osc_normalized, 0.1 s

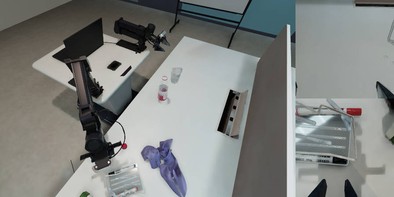R 392 -624 111, 37 -33 -87, -61 -79 4, 20. L 236 302 112, 95 0 -31, 1 -100 1, 88. Camera 627 -660 792, -30 52 -80, 86 51 0

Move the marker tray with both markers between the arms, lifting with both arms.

[0.037, -0.048, -0.029, 0.000, 0.039, -0.014, 0.56, 0.000, 0.000, 0.000, 0.000, 0.000, 0.000, -1.00]
